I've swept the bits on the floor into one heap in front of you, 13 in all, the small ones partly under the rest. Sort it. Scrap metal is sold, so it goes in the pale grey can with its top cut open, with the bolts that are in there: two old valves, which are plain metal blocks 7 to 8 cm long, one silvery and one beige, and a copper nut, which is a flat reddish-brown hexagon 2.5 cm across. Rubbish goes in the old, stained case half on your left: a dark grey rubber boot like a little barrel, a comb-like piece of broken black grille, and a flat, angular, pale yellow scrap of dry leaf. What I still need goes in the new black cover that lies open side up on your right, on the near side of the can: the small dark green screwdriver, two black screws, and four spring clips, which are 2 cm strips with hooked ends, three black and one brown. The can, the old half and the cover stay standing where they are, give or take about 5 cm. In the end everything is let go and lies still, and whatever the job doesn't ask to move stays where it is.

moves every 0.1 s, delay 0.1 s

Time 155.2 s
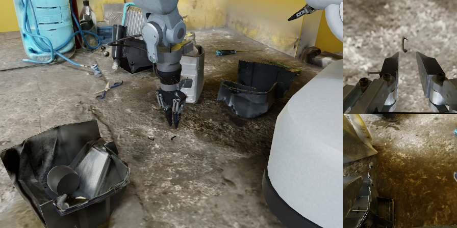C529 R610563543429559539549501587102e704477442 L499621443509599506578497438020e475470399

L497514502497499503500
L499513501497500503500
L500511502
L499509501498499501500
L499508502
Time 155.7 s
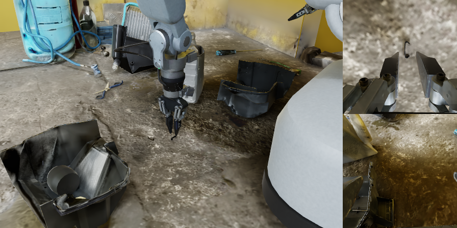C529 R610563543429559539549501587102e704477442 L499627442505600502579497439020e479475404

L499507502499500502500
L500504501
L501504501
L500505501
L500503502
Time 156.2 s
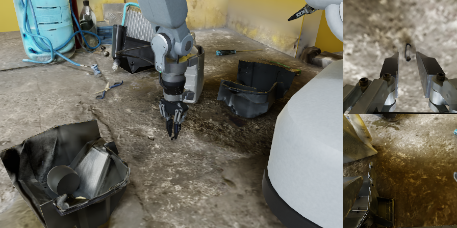C529 R610563543429559539549501587102e704477442 L498630443503600501579498439020e480477405

L500501502
hold
hold
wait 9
L500500502500500500479
L500500502500500500479
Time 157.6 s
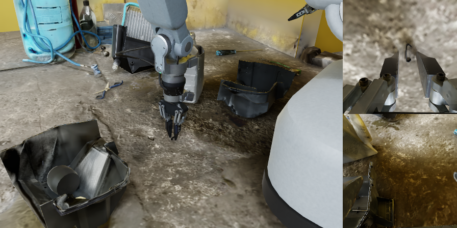C529 R610563543429559539549501587102e704477442 L498630443503600501579498439013e480478405

L500500502500500500488
L501500501500500500495
L501500500500500500495
L501500500500500500495
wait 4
L501486501
L502472501
L507455508501500499495
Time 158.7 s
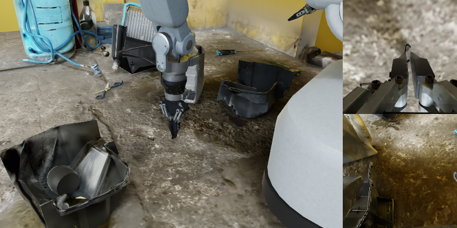C529 R610563543429559539549501587102e704477442 L499626443503600500579498438006e479474405

L515447514502500499495
L526448521505500498495
L533453523506501496495
L538460524507501495495e498474505
L539463527508501496495e501477509
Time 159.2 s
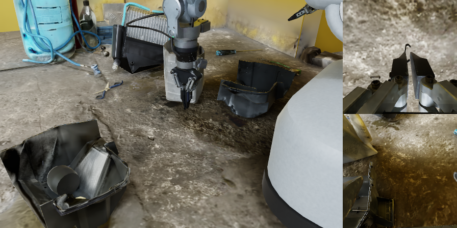C529 R610563543429559539549501587102e704477442 L512603451508599508579498439006e475461403

L535472524507501497495
L530479519506501497495
L527484519506501497495
L528485520506500497495e505493512
L529487521506500497495e507495515
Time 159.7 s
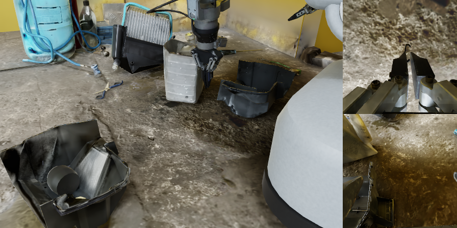C529 R610563543429559539549501587102e704477442 L528593461514597519579501439006e476457407

L528488519505501497495
L528491520505500497495
L531492522506500497495
L532495521506501496495
L531497520505501496495
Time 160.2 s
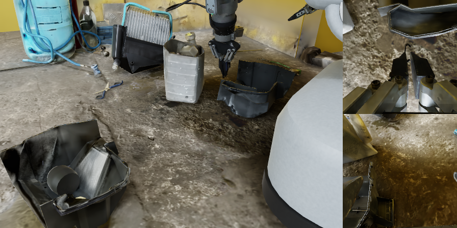C529 R610563543429559539549501587102e704477442 L542589471519594527578502438006e480459412

L529501522505500497495
L529503523505500498495
L529506522504500498495
L528508522504500497495e512528507
L526513522504499498495e512532504
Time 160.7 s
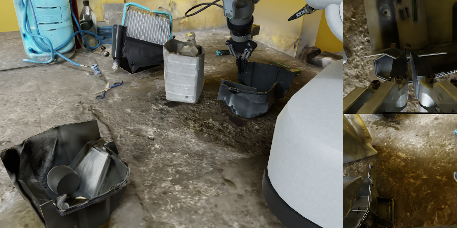C529 R610563543429559539549501587102e704477442 L556591480523591534578504437006e485467418

L524517520503499498495
L524520519
L519522520
L516526518e520534503
L513530517e519542494
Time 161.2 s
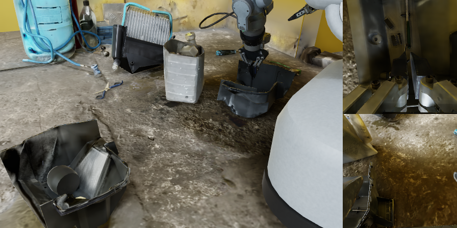C529 R610563543429559539549501587102e704477442 L569601490525589537578505437006e494483422

L510534512
L508532511
L503521507
L500518504
L499518505
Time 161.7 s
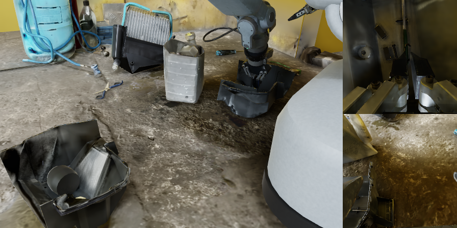C529 R610563543429559539549501587102e704477442 L573614494525589537578505437006e502499417

L500519502
L499515502
L498510502
L498509501
L498508501
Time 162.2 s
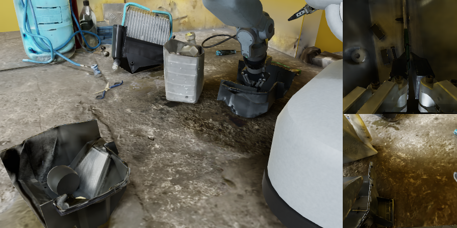C529 R610563543429559539549501587102e704477442 L573621495525589537578504438006e506506414

L498509500
L497508500
L498508500
L498506501
L499503501
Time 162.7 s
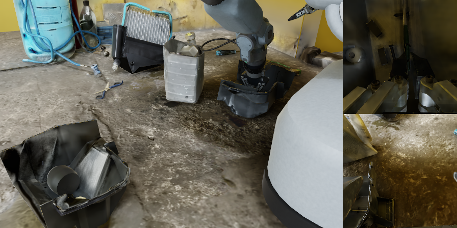C529 R610563543429559539549501587102e704477442 L573624495525590537578504438006e508509412

L498501501
L498500501
L498501501
L498501501
L498501500
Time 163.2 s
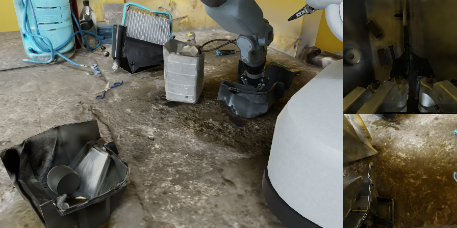C529 R610563543429559539549501587102e704477442 L573625495525590537578504438006e509510411

hold
hold
L499500500500500500516
L499500500500500500516
L499500500500500500513
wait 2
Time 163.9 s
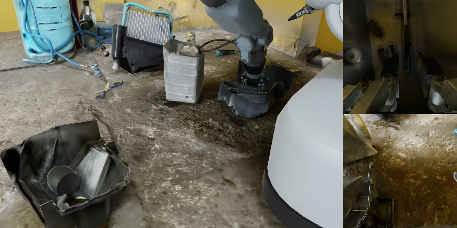C529 R610563543429559539549501587102e704477442 L573625495525590537578504438020e509510411

hold
hold
L498486498
L497472496
L494454493
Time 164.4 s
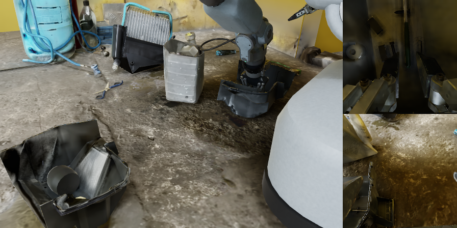C529 R610563543429559539549501587102e704477442 L571620493524590536579504438020e505508409

L494445490
L487444486501496499500
L483446483500491499500
L478458481499489499500e469467492
L477469481499489499500e476476486
